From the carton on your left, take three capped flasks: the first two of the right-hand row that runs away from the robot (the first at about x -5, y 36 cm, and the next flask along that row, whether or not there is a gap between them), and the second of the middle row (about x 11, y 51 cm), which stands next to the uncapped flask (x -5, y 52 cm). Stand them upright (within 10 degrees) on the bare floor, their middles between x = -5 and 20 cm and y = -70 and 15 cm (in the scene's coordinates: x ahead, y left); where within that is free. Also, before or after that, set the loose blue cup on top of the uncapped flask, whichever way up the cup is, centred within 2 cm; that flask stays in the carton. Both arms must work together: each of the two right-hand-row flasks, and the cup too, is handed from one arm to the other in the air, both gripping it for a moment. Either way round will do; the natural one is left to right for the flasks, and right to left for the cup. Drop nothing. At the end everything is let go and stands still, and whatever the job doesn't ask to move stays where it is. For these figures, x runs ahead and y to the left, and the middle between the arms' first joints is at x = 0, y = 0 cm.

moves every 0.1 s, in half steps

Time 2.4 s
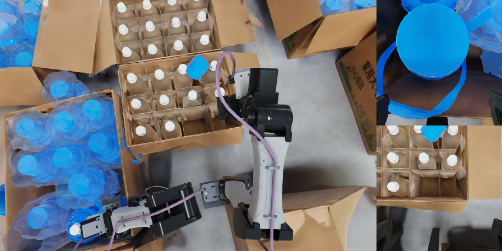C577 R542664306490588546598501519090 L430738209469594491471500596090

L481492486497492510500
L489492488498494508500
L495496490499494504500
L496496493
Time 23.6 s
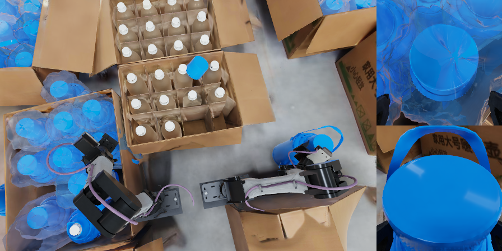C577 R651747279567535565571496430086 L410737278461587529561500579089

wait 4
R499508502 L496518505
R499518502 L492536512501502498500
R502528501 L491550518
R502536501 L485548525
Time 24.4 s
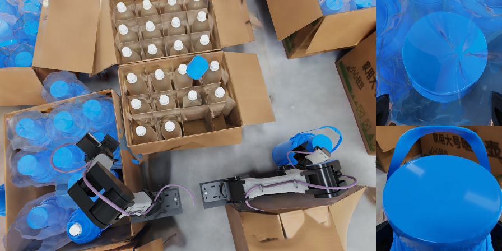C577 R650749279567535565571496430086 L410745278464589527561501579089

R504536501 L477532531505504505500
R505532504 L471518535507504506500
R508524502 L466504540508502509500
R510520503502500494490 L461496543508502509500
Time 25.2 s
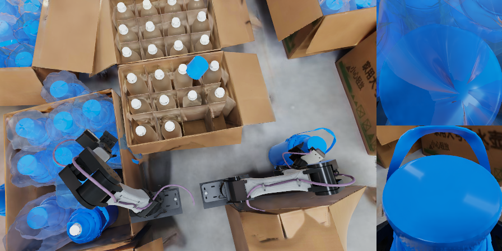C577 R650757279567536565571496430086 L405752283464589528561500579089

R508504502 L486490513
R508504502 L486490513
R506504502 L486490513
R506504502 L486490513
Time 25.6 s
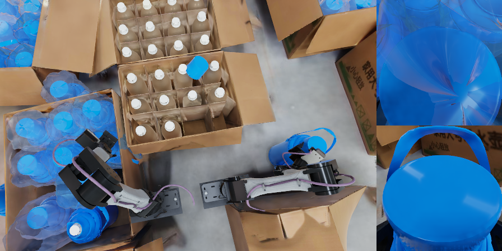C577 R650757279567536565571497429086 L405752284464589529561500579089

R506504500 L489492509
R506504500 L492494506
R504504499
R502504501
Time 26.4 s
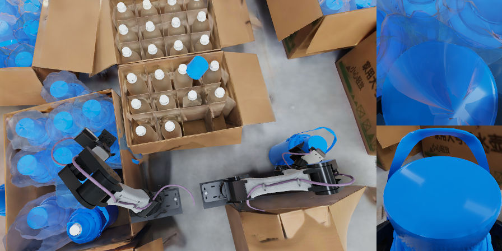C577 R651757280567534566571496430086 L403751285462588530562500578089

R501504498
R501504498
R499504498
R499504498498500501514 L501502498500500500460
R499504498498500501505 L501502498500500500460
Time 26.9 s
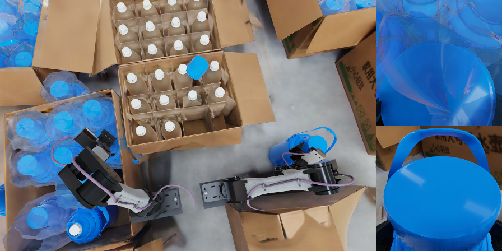C577 R651756280567532566571494430087 L403751285462588530562500578085

R499504498 L501502498500500500460
R490518497499500510500 L501502498500500500460
R484530498501500519500 L501502498501500498460
R482532499500500521500
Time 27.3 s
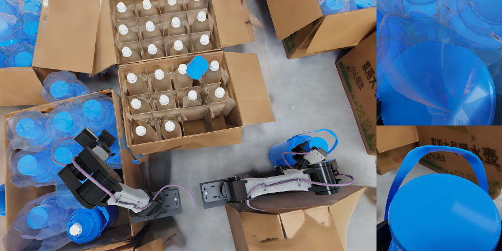C577 R653753280569528566571489430089 L403751285462588530562500578085

R477524493501500519500 L502486499
R473516486499500518500 L504470501
R463500477499500518500 L504438501
R459480469499500516500 L504406501
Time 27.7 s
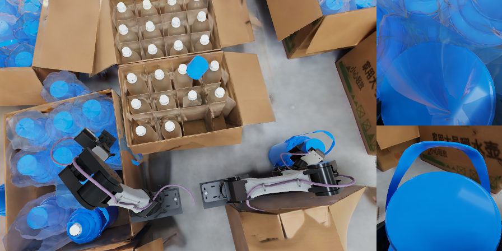C577 R649754278568533565571492430090 L404749284463589527562501579086

R448446485499490512500 L499362504
R441416502498480508500 L494330513508502502490
R427394544495460509500 L493314519510502503490
R413394577494448513500 L494310519512502503490
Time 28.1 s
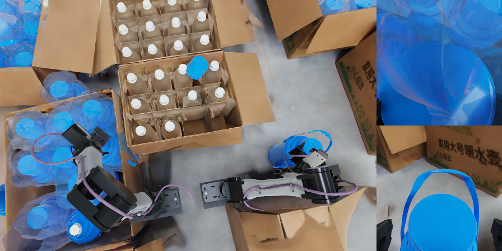C577 R643737278564532570576490435090 L403729284463589526562502578086

R400406596490440520500 L498314514510500503490
R382422606487434530500 L505318505508500500490
R372438599483434537500 L508318500
R373440588483436539500 L511316497506500500490
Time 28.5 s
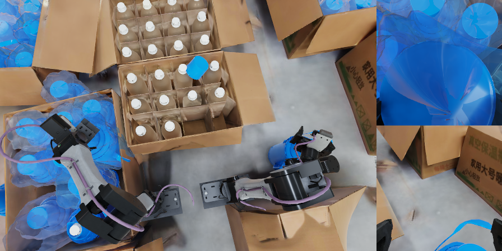C577 R633717293544534583590486458090 L402708286463589527562502578085

R367436580481434536500 L513312498508500500490
R357434571481434536500 L514308496508498502490
R346432560481434536500 L514308494510498503490
R338428551484432535500 L514312494510498503490
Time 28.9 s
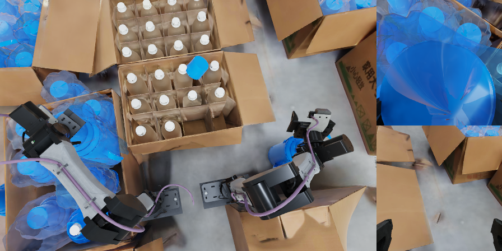C577 R616698308512542590599489492090 L401678287462588528562502578085

R329424538487432532500 L515326492509498505490
R325420529487432530500 L517336490509498505490
R319416515490434528500 L520338487515498513490
R317412506491434524500 L525334486522500519490
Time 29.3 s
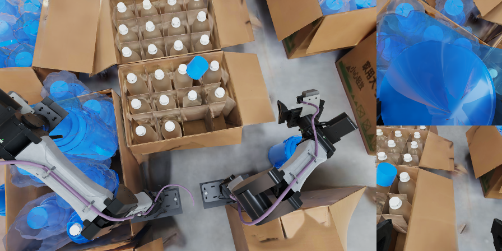C577 R597686316485545588597492521090 L400657288460586530562502578085

R314410497493434525500 L551354488529518523490
R313408492493434523500 L577372493534536526490
R314406488493434523500 L608408500535560523490
R317404485493436523500 L634420503540578522490
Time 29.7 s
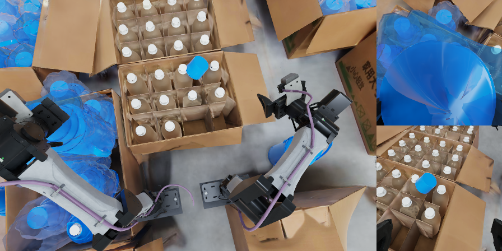C577 R570669320453546576583493555090 L410644284460582542573500569085

R317406477493436523500 L646424515546590521490
R319414471491438523500 L644422529552596523490
R319430463487436523500 L639426544556600522490
R321442457483436522500 L637430554557604520490
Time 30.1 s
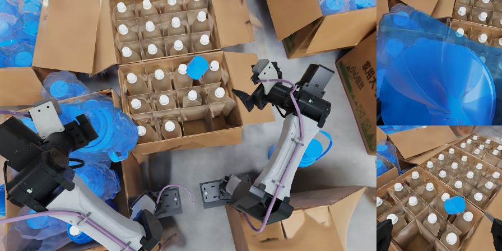C577 R543654320430544557559490580090 L430644282482577561594494535085

R323460443482438520500 L640438563555606518490
R324472431480440517500 L645442567554608513490
R346480429481448515500 L651450570552610509490
R367480433484454512500 L653454569549608502490
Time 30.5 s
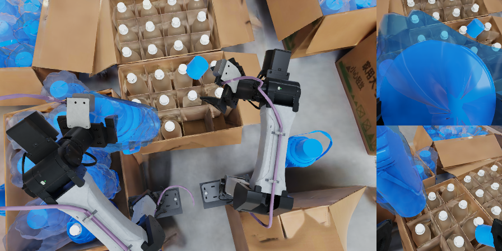C577 R516651314415544530530493595090 L448646290513572568599494488085

R403480445484466512500 L652462571547608497490
R424482453485474510500 L649472570543606489490
R456486466483486510500 L647478567539606486490
R476490474481494509500 L649476559538604482490
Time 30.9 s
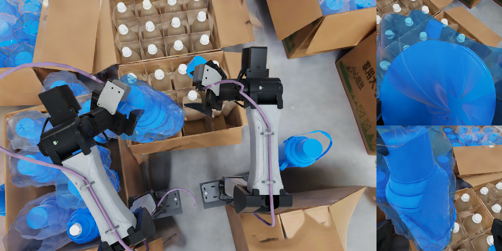C577 R505649309412543519517493598090 L466653301545570555582493443085

R491492481481498509500 L641464546537594479490
R493494481483498510500 L630450533538584476490
R493494481483498508500 L606448514531568473490
R493494481483498508500 L590454505524556474490
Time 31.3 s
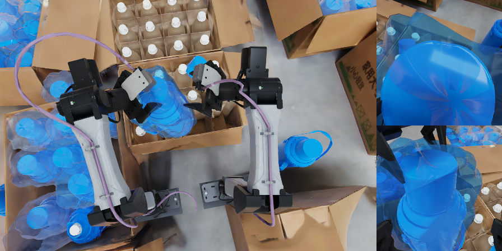C577 R505649309412543518518495598090 L480655309564566539555497416085

R494494484485498508500 L566454496518538474490
R494496486488498507500 L551454490515526475490
R496498491493498504500 L539454486515516475490
R497500495 L535454487513512475490
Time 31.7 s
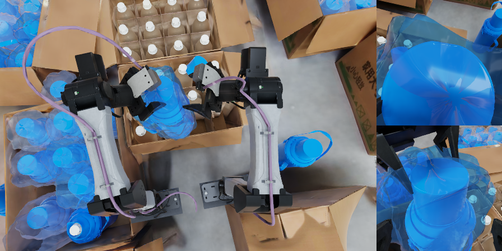C577 R504648307410541515517501598090 L483655310568565534547498412085

L532454488513510477490
L532454488513510477490
L532454490513510477490
L532454490511508476490
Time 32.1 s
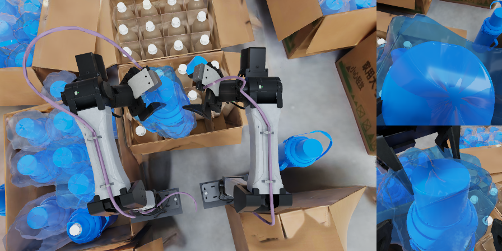C577 R504648307410541515517502599090 L483655309569564534545499411085

L530456490509506476490
L527458491507504477490
L523462492507504481490
L517468492506502485490
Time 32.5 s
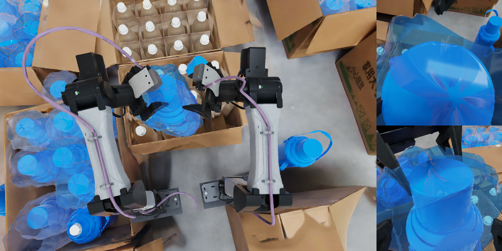C577 R504648307410541515517502599090 L486652309573559534543499410085

L512474493505502489490
L508482494502500492490
L505490497
hold
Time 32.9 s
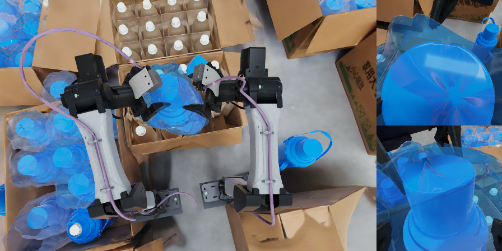C577 R504648307410541515517502599090 L487649308576555534542499409085

hold
hold
hold
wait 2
R489508503501492490500
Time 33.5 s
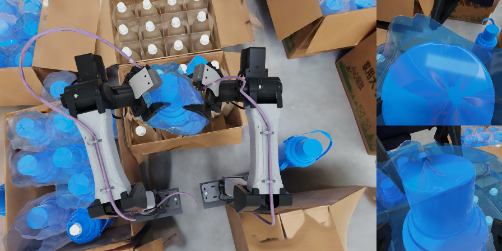C577 R504648307410541515517501599090 L487649308576555535543498410085

R477514506502484478500
R470518510504480470500
R473524509504480464500
R480528503501484467500
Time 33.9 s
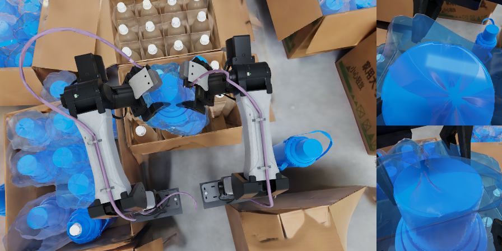C577 R498649309414551506505497600090 L487649308576555535543498410085

R485526502499490473500
R490526499497496480500
R492522500498498487500
R491516502498500491500
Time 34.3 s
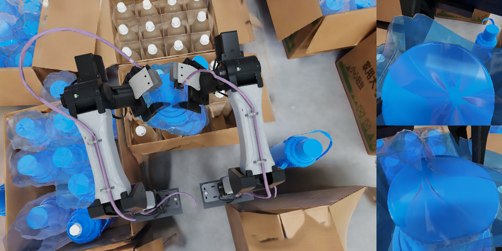C577 R495651309418557502500496600090 L487649308576555535543498410085

R491514504500502494500
R494512507499504496500
R498512506497504497500
R501508504497504497500
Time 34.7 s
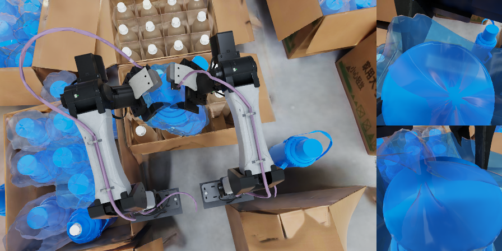C577 R493652309419558502499496600090 L487649308576555535543498410085

R503508503
R504508501
R504508501
R504506501
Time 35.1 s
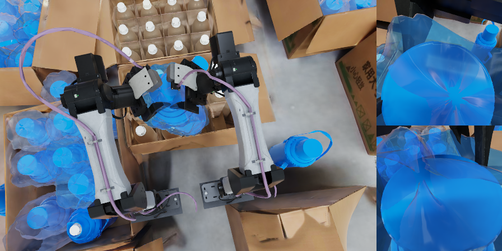C577 R493653309419559502500497600090 L487649308576555535543498410085

R502504501
hold
hold
hold
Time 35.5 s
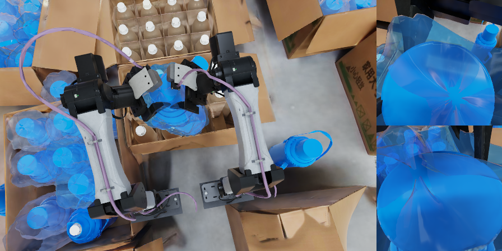C577 R494654309420560502501498600090 L487649308576555535543498410085

hold
hold
R500498500502500501460
R500498500502500501460
R500498500502500501460
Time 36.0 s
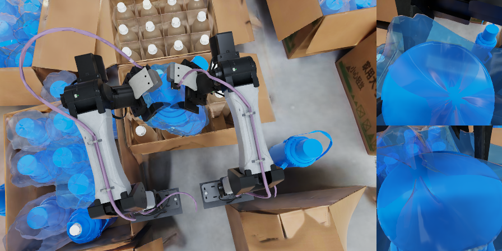C577 R494654309420560502501498600089 L487649308576555535543498410085

R500498500502500501460
R500498500502500501460
hold
hold
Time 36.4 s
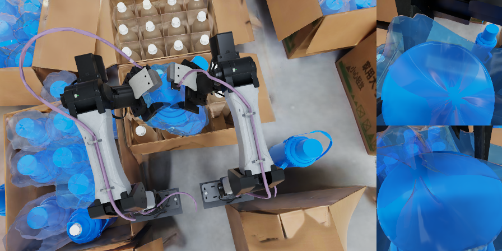C577 R494654309420559502501498600089 L487649308576555535542498409085

hold
hold
L498502501500500500514
L498502501500500500506
L498502501500500500505
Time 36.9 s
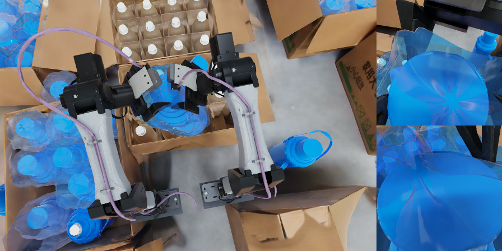C577 R494655309421561502501498600089 L488647308577553535542499409089

R498490499 L494514500495498505500
R494480498504498507490 L490524499491498508500
R492478498504496509490 L490526499491498508500
R492478498504498507490 L485518496493494504500
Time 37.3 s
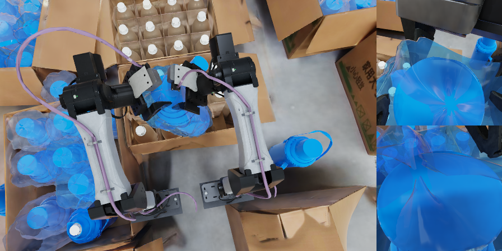C577 R495656309422563502502499600089 L488646309578552536541500409089

R492480498502498507490 L477510493496492501500
R492480498502498507490 L465494486500484494500
R494484498502498507490 L450476477504478487500
R510490501500504506490 L429494465501458488500
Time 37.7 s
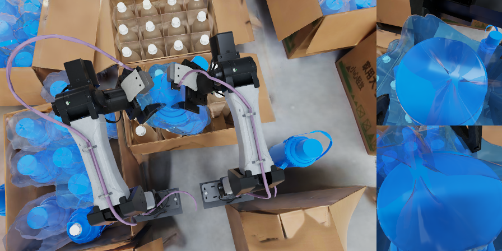C577 R494654309420561503501497600089 L482646306575550542549498413089

R528498504500510506490 L416518459495442490500
R557500512502522509490 L406552458484428498500
R583502515503532511490 L399564469482422505500
R610500521504542514490 L388580476476418510500
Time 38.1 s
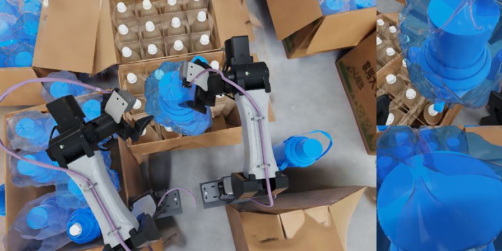C577 R500654310418557509510498599089 L472652297562551559572492431089

R623496527506548516490 L379588478473414513500
R630496531507552519490 L374590476471412515500
R630496531509552521490 L370588473473410515500
R630498525509552521490 L368588468473408515500
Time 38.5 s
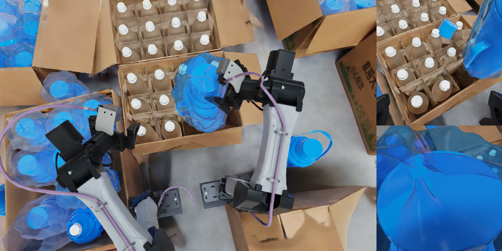C577 R526654315422550538543498590089 L455668290529565571595487473089

R631494521509552521490 L365590463472408517500
R631494508510554522490 L361588454473406515500
R631492500510554522490 L357588447473406515500
R628492481511556520490 L353588433473404513500
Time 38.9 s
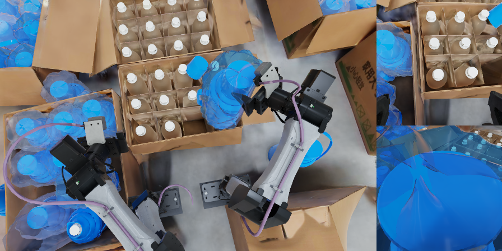C577 R549655316435543563570501572089 L439683282497576565598489517089

R625490469510556517490 L351588424476404512500
R618492451510554515490 L353586412481406509500
R613494439509552513490 L355584404483410508500
R605498424509550511490 L358582399486416506500
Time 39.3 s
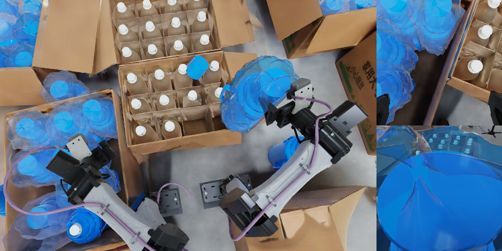C577 R571654308458538583590502544089 L420698268472584547580493559089

R597502415508548509490 L363582398486420504500
R586506404506546508490 L371584397488424505500
R577510397504542507490 L376586394488426505500
R569520397506540508490 L393600394490428505500
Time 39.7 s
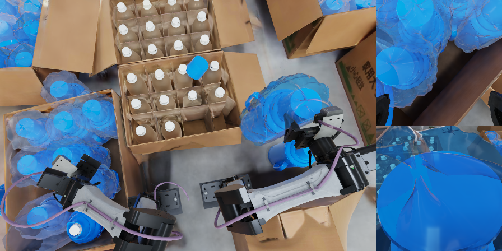C577 R589654292486537592599502514089 L404713252462588528552495585089

R567530398507538506490 L404608398490432507500
R558558413509532507490 L436608417493444510500
R555586424508528509490 L459600434494456513500
R538616446508520509490 L471572454495468517500
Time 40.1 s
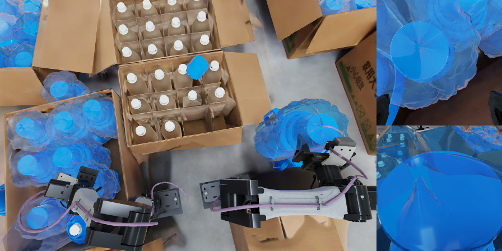C577 R600663276507537592600500492089 L399732241461591516529496596089

R527630464510516509490 L473554463497474518500
R515636484509508505490 L468524474497480518500
R510636495510506501490 L469506479496486515500
R508636500509504498490 L474498482494490513500
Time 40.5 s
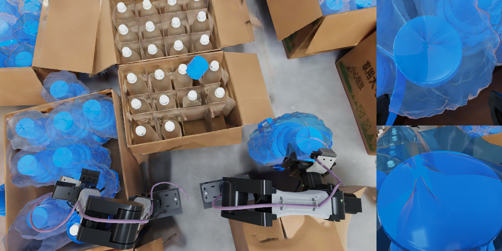C577 R601686273510538592599504488089 L398737240456589514523497597089

R510638501509504496490 L482500482495492509500
R511638499509504498490 L488502482494492507500
R510638501509504498490 L491504481495492505500
R506636500509504498490 L494506484495492503500
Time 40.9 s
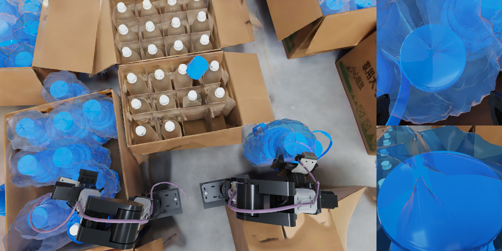C577 R602709273510538592599505487089 L396737238453587512521498598089

R504636501509504496490 L499506489496494501500
R504636501509504496490 L500504494
R502636501508506494490
R500618500508506494490
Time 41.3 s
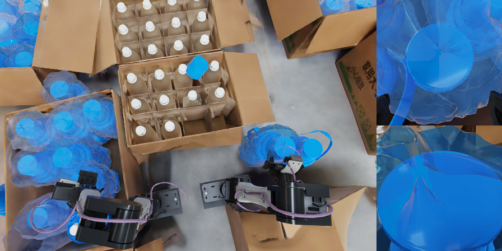C577 R602732273511538592599506485089 L396737237452587509519500598089

R498600501508504494490
R498570501508504494490
R496552501508502494490
R493526502509502498490
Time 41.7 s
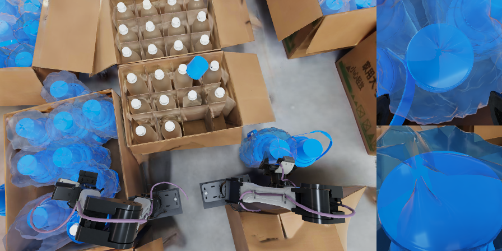C577 R603745273513537592599503484089 L396737237452587509519500598089

R489510501508502500490
R480498503509502505490
R474498503510502509490
R470498504509502513490
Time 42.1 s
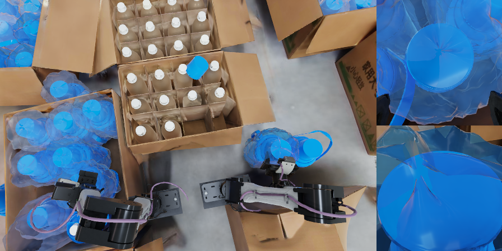C577 R606746273516537592599498484089 L396737237452587509519500598089

R466500503508500515490
R468500503508500515490
R476500504507500510490
R482498503506500508490
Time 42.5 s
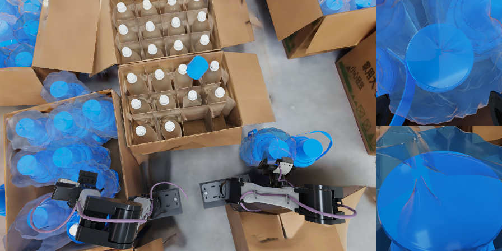C577 R602746273515535593599503483089 L396737237452587509519500598089

R491498502
hold
hold
hold
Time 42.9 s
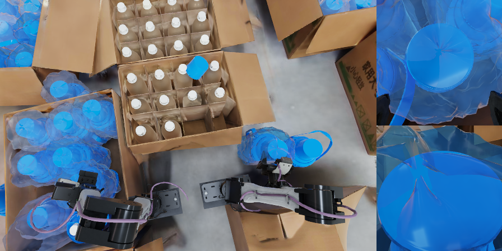C577 R602746273514534593599505483089 L396737237452587509519500598089

hold
R502510501 L496516501
R502520501 L491532504
R502530501 L484546506
R502532501 L477544506
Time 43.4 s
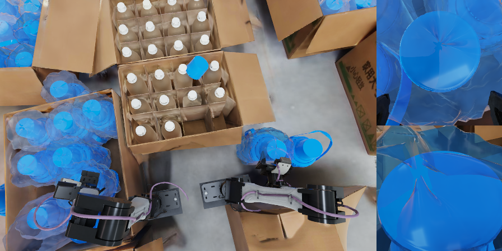C577 R601749273514534593598506483089 L396744237456589508519500598089

R504530499 L471536506502502509500
R506528500 L467532507503502511500
R506526500498500493490 L462520510503502511500
R504524499 L459510511501502511500
